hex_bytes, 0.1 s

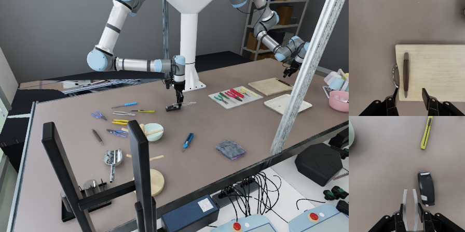R 35 702 1196, 0 100 0, -19 0 98, 38. L 1004 694 1662, -13 94 31, -92 0 -38, 58. Camera 789, 0 56 83, 100 0 0

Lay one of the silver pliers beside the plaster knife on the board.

74E8837A28007F7875FFB80080080080080080056A
